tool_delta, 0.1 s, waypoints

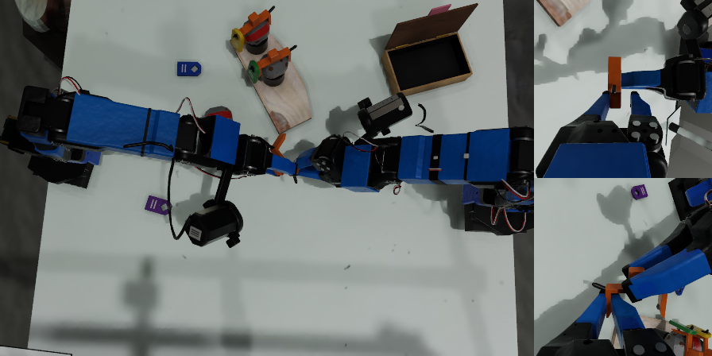R 44 633 129, -70 71 10, -54 -62 57, 4. L 22 613 114, 70 71 -9, 70 -71 -10, 24. Camera 722, 0 99 16, 100 0 0

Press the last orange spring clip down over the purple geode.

R500500500500500500496 L500500499502500500499
